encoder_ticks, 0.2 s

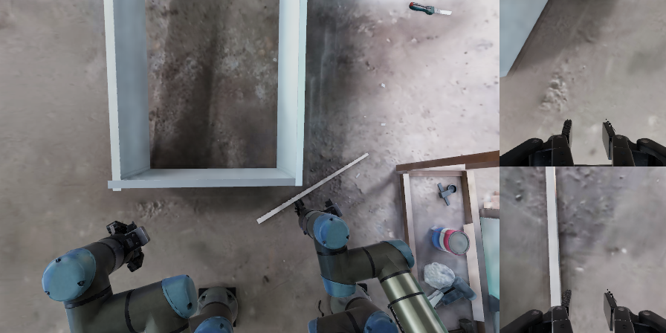R joints 102 -96 132 -127 -91 -106, 337 -49 90, 0 -3 -100, -88 -47 1, 39. L joints 105 -110 122 -102 -90 -104, 291 470 220, -1 0 -100, -86 -50 0, 37. Camera 444 188 993, 8 -6 -100, 0 -100 6
3205,957,3554,604,1008,846,39,3248,798,3432,885,1026,864,37

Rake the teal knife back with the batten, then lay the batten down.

3340,1020,3491,604,1007,967,39,3248,798,3432,885,1026,864,36
